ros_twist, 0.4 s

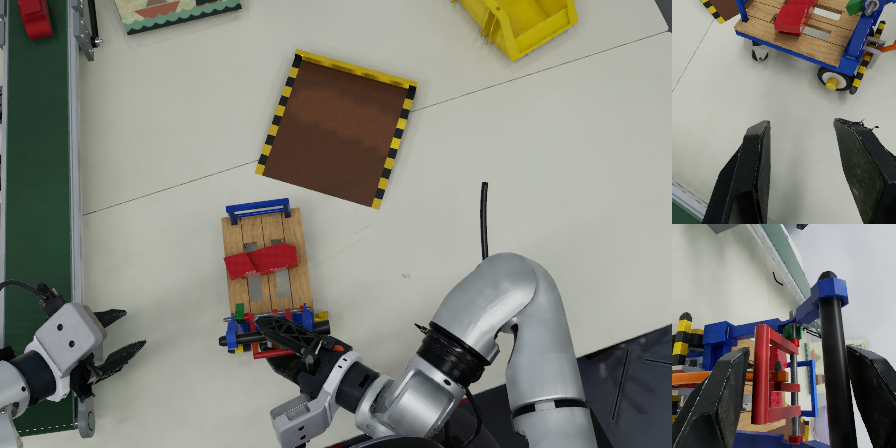R 247 56 145, 74 63 -24, 36 -7 93, 54. L 308 200 139, 30 -74 -60, -94 -33 -6, 36. Camera 78 37 947, 32 -11 -94, -33 -94 0

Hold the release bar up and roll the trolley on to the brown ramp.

right_twist: {linear: {x: 0.003, y: -0.001, z: 0.019}, angular: {x: -0.01, y: 0.00, z: 0.01}}
right_gripper: {position: 0.048}
left_twist: {linear: {x: 0.000, y: 0.001, z: -0.001}, angular: {x: 0.00, y: 0.00, z: 0.00}}
left_gripper: {position: 0.034}
